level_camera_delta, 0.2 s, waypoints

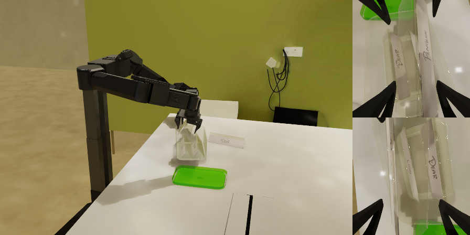R 53 663 1646, -15 95 28, 96 21 -20, 83. L 65 675 1773, -12 71 -69, -98 0 18, 60. Camera 807, 0 34 94, 100 0 0

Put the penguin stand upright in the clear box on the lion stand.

R498507508501498501486 L501500500500499500459
